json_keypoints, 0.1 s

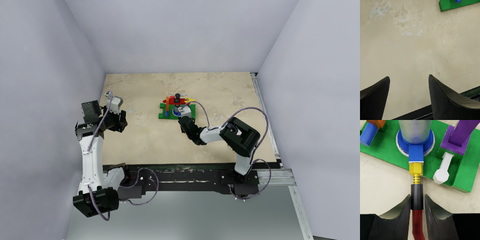R 324 -13 37, 82 27 -51, 33 -95 2, 18. L 238 304 219, 67 -26 -70, -36 -93 1, 56. Camera -163 8 966, 48 0 -88, -1 -100 -1
{"right": {"points": [226.5, -45.4, 97.7, 318.3, 4.9, 36.1, 330.6, -30.8, 36.9]}, "left": {"points": [157.5, 334.9, 302.1, 224.4, 268.2, 219.0, 251.3, 339.0, 218.3]}}

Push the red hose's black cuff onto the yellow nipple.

{"right": {"points": [229.6, -44.6, 96.9, 323.2, -0.5, 34.9, 331.3, -23.7, 35.5]}, "left": {"points": [157.4, 334.9, 302.1, 224.1, 267.8, 219.0, 251.3, 339.2, 218.3]}}
